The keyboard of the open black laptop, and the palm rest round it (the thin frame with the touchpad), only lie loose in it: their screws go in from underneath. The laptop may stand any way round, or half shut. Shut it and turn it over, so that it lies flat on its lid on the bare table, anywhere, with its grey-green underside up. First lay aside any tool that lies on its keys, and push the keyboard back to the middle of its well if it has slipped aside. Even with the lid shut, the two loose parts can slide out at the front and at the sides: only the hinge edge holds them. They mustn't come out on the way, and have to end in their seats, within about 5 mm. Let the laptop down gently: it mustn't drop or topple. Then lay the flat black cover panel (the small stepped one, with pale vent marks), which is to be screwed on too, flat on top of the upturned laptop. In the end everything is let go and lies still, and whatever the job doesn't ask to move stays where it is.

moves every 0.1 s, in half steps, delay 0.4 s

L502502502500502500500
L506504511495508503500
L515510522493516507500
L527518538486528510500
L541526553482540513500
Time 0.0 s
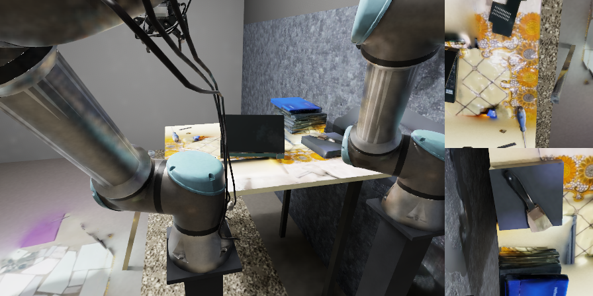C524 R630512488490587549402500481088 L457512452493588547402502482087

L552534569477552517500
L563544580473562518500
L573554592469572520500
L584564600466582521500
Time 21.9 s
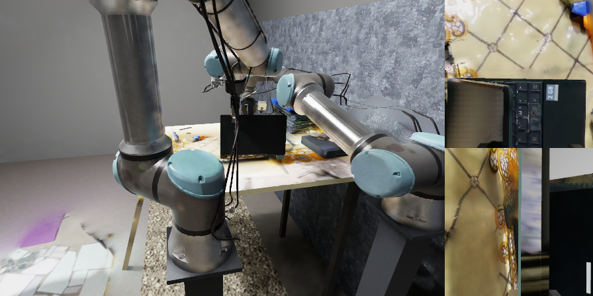C524 R532596516498542409499409458024 L513576493501595531502469595066

L499518544494500499506
L501514536
L501518536494500501500
L501520536494500501500
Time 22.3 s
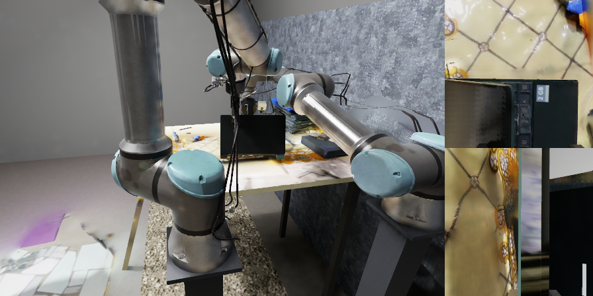C524 R532596516498542409499409458024 L513578498501596529502471596069

L500522538494500501500
L500524540492500501500
L499520534
L499522532494500499500
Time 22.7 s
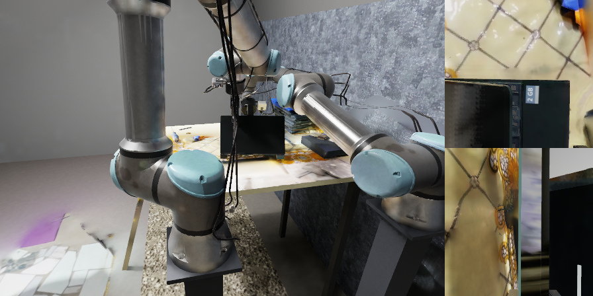C524 R532596516498542409499409458024 L513580502501596526502474596072

L499526532494500499500
L501528535494500499500
L501532535492500501500
L500526528494500501500
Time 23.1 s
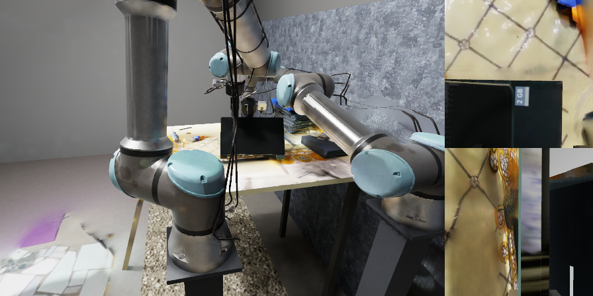C524 R532596516498542409499409458024 L513583507500597523503477597072

L500528528494500501500
L500528526494500501500
L500530526494500499500
L500530524494500499500
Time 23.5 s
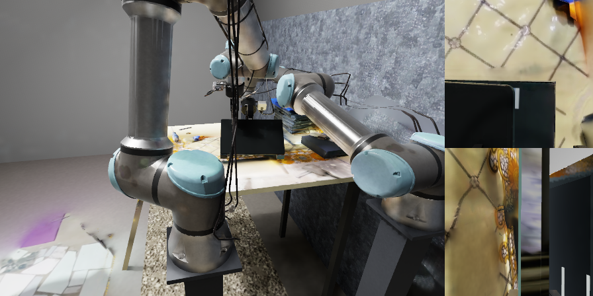C524 R532596516498542409499409458024 L514586510501598521503479598072

L499528522
L499524520494498499500
L499522518
L500522516
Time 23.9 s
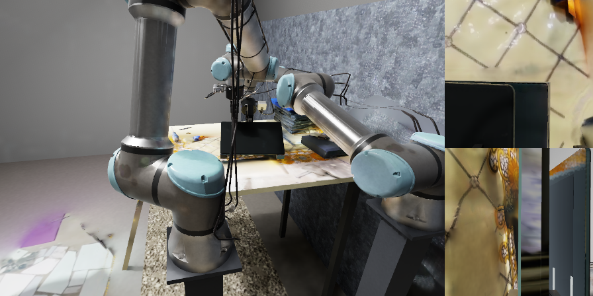C524 R532596516498542409499409458024 L514589514500598518503482598072

L500516512
L499516510498500502500
L499514510
L499510508
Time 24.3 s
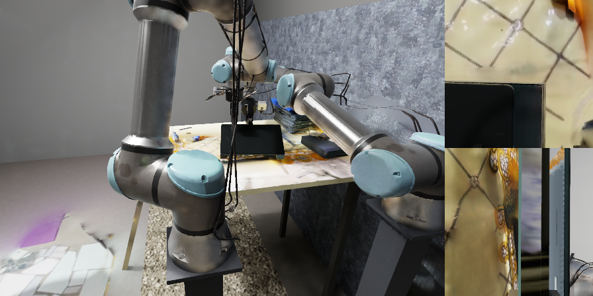C524 R532596516498542409499409458024 L514593516501599516502484599072

L499506506
L499504504
L497502504
L498482500
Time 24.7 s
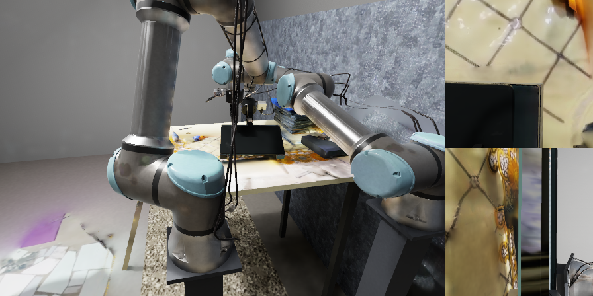C524 R532596516498542409499409458024 L514595517500599515502485599072

L499462496
L499464496
L499466496
L500478498
L500486500
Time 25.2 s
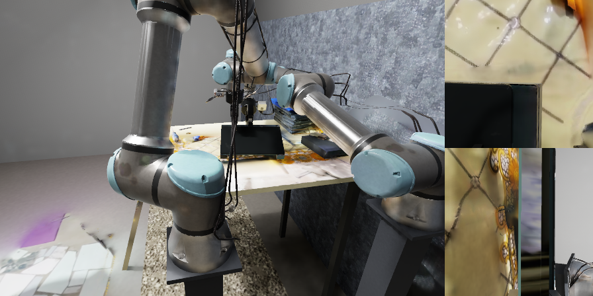C524 R532596516498542409499409458024 L514595517500599515502485599072

L500492500
L500494500
L502494500
L502496500
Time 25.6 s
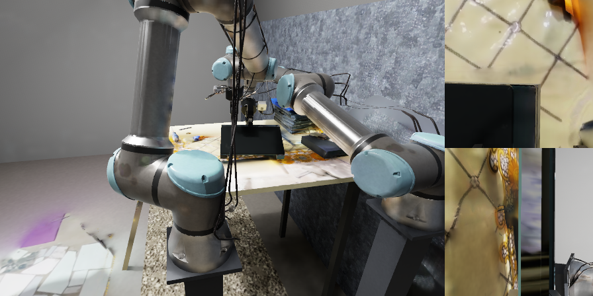C524 R532596516498542409499409458024 L513591517500599514502486599072

hold
hold
hold
L499456492
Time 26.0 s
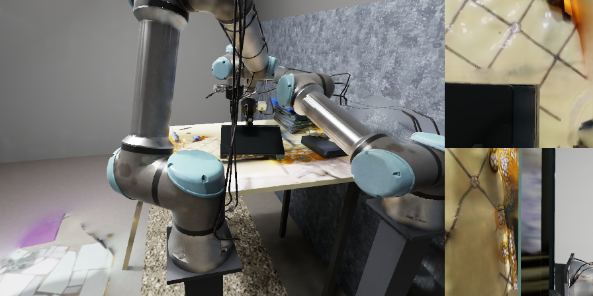C524 R532596516498542409499409458024 L513591517500599515502485599072

L498412484
L467384481500494500500
L434372480500488498500
L402372481502482498500
L381374482504480499500
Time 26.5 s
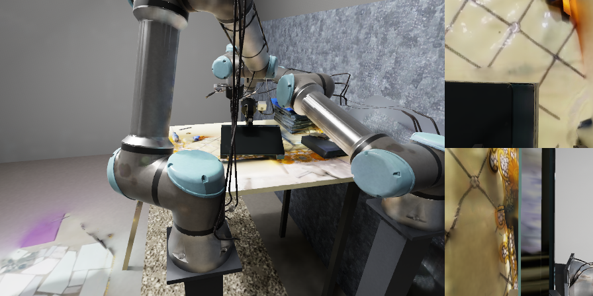C524 R532596516498542409499409458024 L514589516500599515502485599072

L371376481504478499500
L367378482504476499500
L363378481504476499500
L395408486504482501500
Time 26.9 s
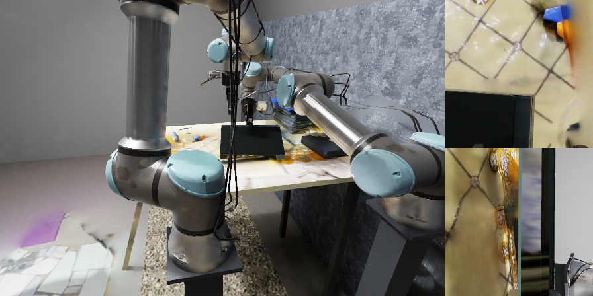C524 R532596516498542409499409458024 L507574514500599515498485599072

L395408486504482501500
L393406486504482501500
L383396484504480501500
L405418488502484500500
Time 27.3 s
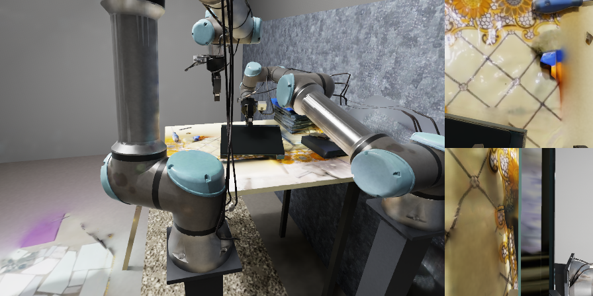C524 R532596516498542409499409458024 L492559512499599517489483598072

L433442490502488500500
L460468494502492500500
L478484497
L488492498
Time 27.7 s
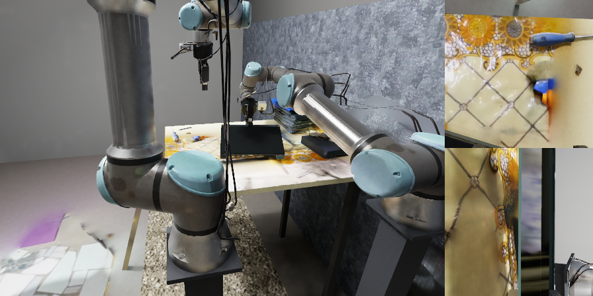C524 R532596516498542409499409458024 L479548511497598519481481596072

L494496499
L496500499
hold
hold
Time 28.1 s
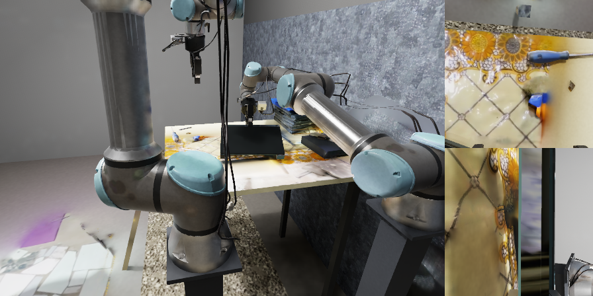C524 R532596516498542409499409458024 L473542510496598519478480595072

hold
hold
R500480488514500500490
R500460476528500500490
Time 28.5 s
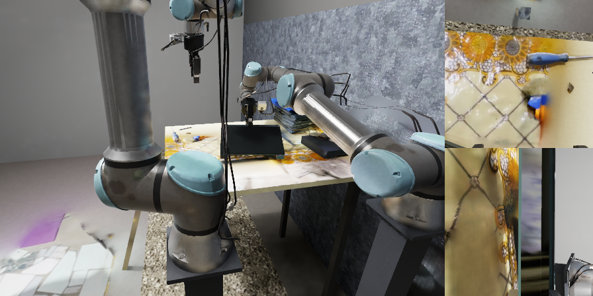C524 R532596516498542409499409458024 L473542510496598520477480595072

R500442462542500500490
R500432449555500500490
R501428439561500499490
R500428435563500497490
R499430439565500498490
R498432445565500498490
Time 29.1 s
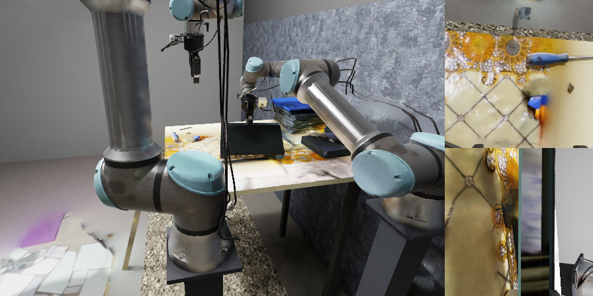C524 R532592514498551414499414449024 L473542510496598520477480595072

R496436457565500500490
R493438469565500500490
R489444480565498500490
R486448488565494500490
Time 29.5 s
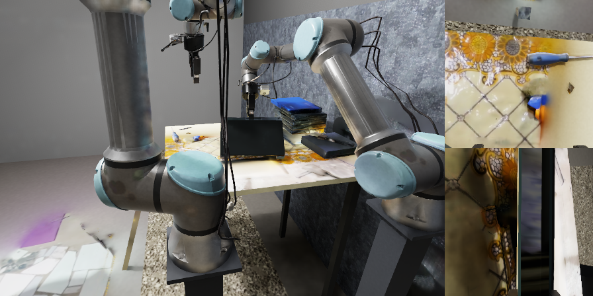C524 R532583507499571430499430429024 L473542510496598520477480595072

R481458495565490500490
R478466501564484502490
R477474505562480503490
R478482509562476503490
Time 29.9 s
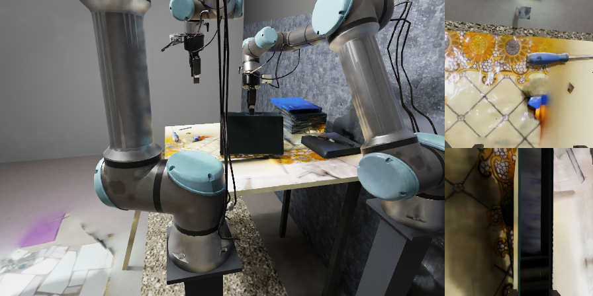C524 R531576503499587451499451413024 L473542510496598520477480595072

R482488509560474505490
R486492510560472507490
R491494509559470509490
R495496507559470511490
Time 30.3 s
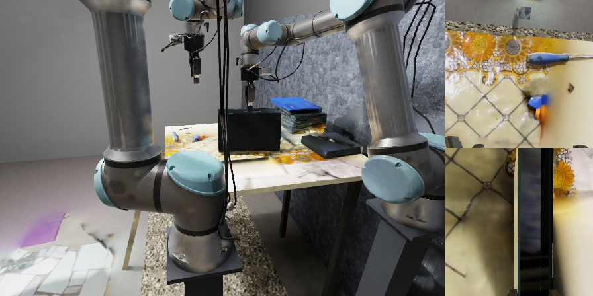C524 R528572503501598479506479402024 L473542510496598519477480595072

R501502506559472513490
R506504503559474513490
R510510498560478515490
R515516494560480517490
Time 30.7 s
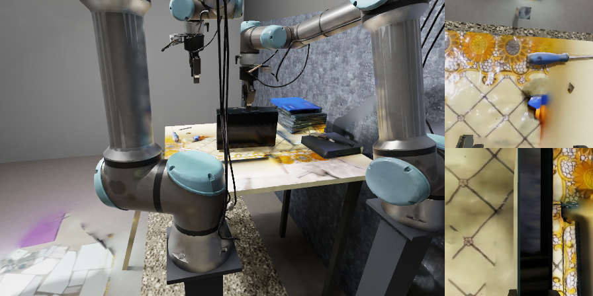C524 R527571504500600501516501401024 L473542510496598519477480595072

R516520486558486517490
R517522480554490516490
R516520476548494515490
R516520472543498513490
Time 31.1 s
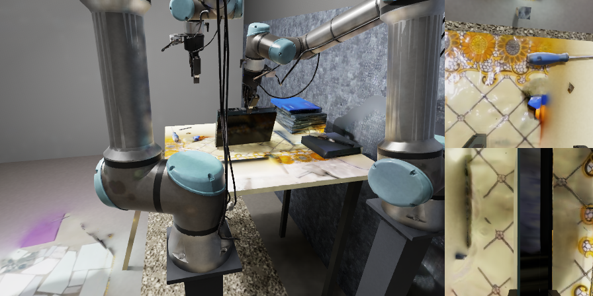C524 R527572504493597525526526407024 L473542510496598519477480595072

R515520470537500512490
R513520468535500511490
R513522468533500511490
R510516473525500508490
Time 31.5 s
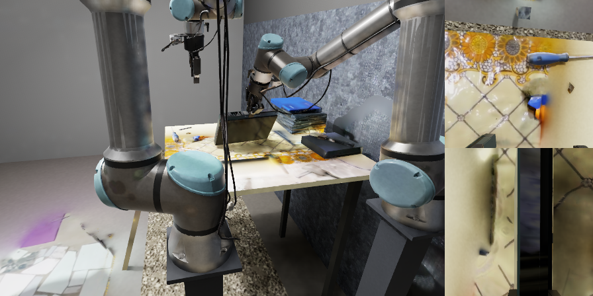C524 R529575502485588545528548417024 L473542510496598519477480595072

R510520473523500508490
R510522473521500507490
R510526471523500508490
R510528471525500508490
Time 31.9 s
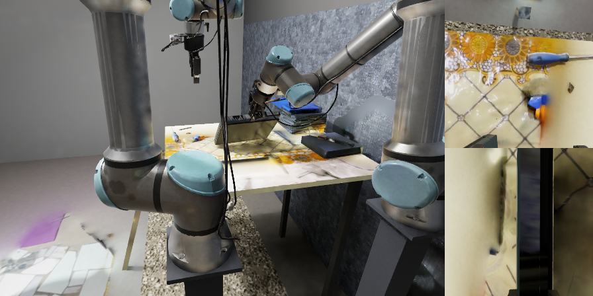C524 R531578498481580557526561425024 L473542510496598519477480595072

R510526473521500507490
R510526473523500508490
R510528473523500508490
R510530473523500508490
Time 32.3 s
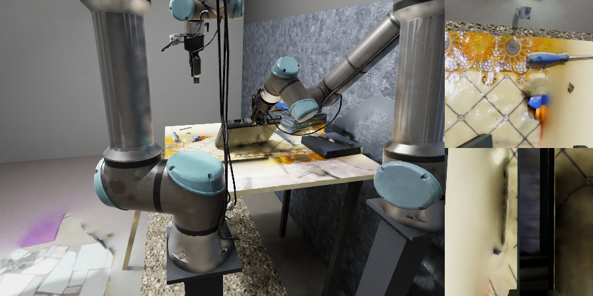C524 R532581495478573564524568431024 L473542510496598519477480595072

R510532471525500508490
R510528475521500507490
R510530475521500507490
R510532473521500507490
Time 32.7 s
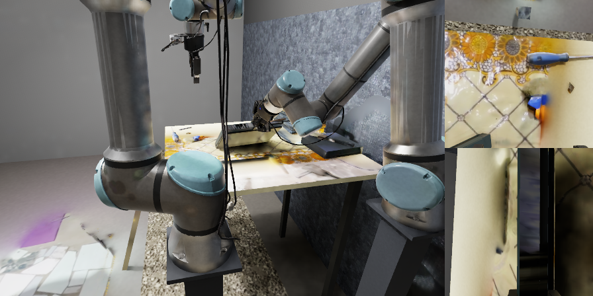C524 R533584491476566571522575437024 L473542510496598519477480595072

R510536473523500508490
R510538471523500508490
R510534475521500507490
R509526481514500504490
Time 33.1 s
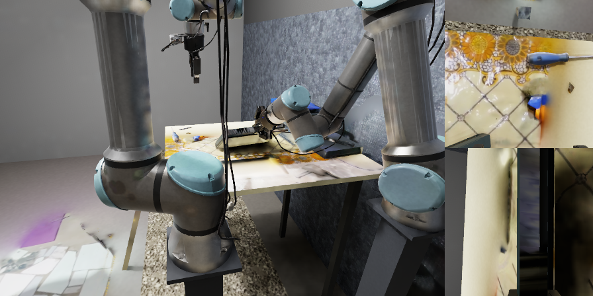C524 R534587488474558577519581445024 L473542510496598519477480595072

R506518487510502503490
R505518491504502501514
R503518494502502500508
R503524494500500500519
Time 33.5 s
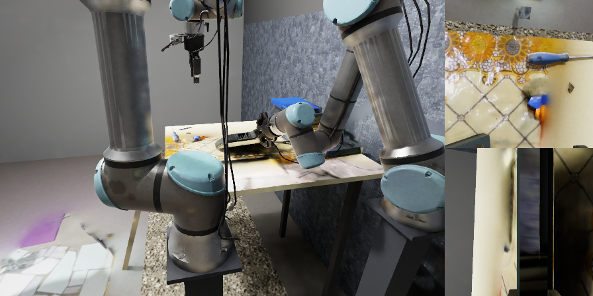C524 R535591485472550582516587453024 L473542510496598519477480595072

R503530496500500500519
R503534496500500500530
R500536500500500500519
R500536502500500500526
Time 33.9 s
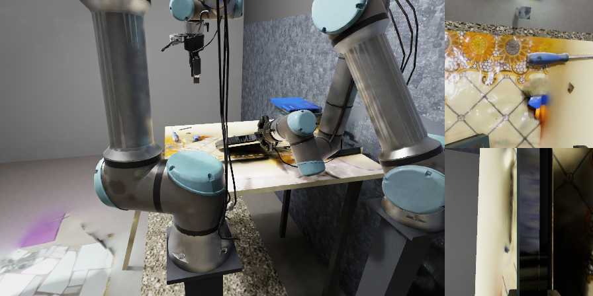C524 R536593484472547584515588455024 L473542510496598519477480595072

R497538504500500500521
R499538504500500500517
R499538504500500500512
R500536502500500500507
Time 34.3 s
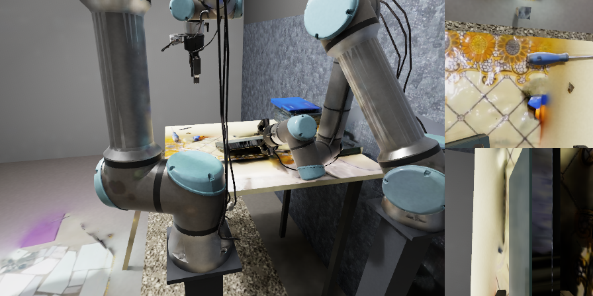C524 R536597483472547583515588455046 L473542510496598519477480595072

R500534500
R500528500
R500524500
R500520502488500496500
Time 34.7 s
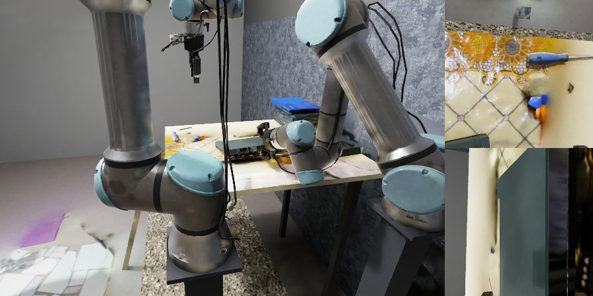C524 R536601484471547583515588455064 L473542510496598519477480595072

R499518506479500493500
R499518508465500489505
R499514508458500485505
R499516506450500482508
